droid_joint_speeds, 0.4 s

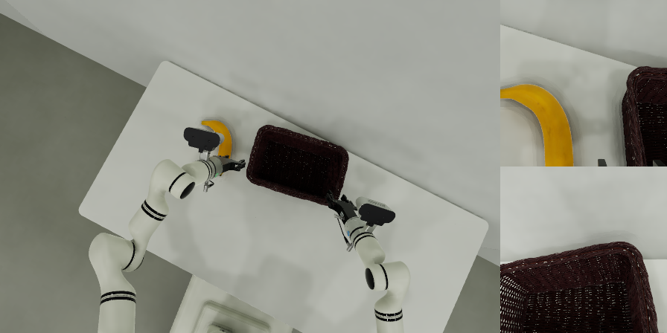R joints 54 102 -100 -66 47 64 27, 530 -101 152, 49 34 -80, 11 -94 -34, 45. L joints -49 -91 93 59 -55 -75 -25, 513 223 161, 37 -23 -90, 8 -96 28, 45. Camera 392 124 1292, 11 4 -99, 38 -92 0

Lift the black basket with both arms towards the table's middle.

[0.06, 0.24, -0.11, 0.46, -0.46, -0.55, 0.09, 0.35, 0.27, -0.47, 0.23, 0.25, 0.80, 0.74, -0.48, 0.36]
